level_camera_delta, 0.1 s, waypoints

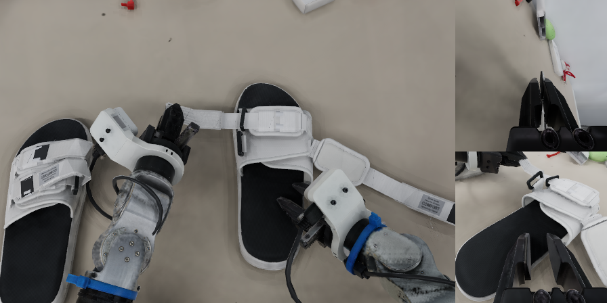R 83 627 248, -62 44 65, 71 -5 70, 22. L -72 603 364, 15 30 94, 53 -83 18, 2. Camera 661, 0 89 45, 100 0 0

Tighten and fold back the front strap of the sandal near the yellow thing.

R506526486489500496500 L498500500499500499498
